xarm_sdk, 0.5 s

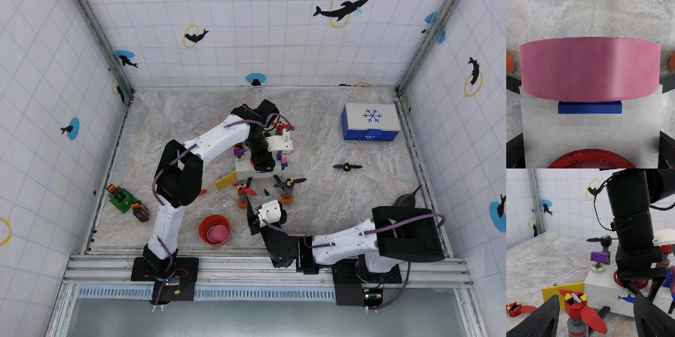R 162 23 199, 93 36 -3, 36 -93 1, 52. L 343 -13 93, 3 -30 -95, -99 -11 0, 74. Camera -172 14 950, 49 2 -87, 1 -100 -2
right.set_servo_cartesian([161.5, 23.4, 199.4, 160.7, -88.1, 40.5])
right.set_gripper_position(475)
left.set_servo_cartesian([343.4, -13.4, 92.8, 179.8, -17.7, -83.5])
left.set_gripper_position(681)

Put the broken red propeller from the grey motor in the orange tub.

right.set_servo_cartesian([161.5, 23.3, 199.4, 160.7, -88.1, 40.5])
right.set_gripper_position(476)
left.set_servo_cartesian([359.1, -6.4, 92.9, 180.2, -18.8, -79.5])
left.set_gripper_position(309)
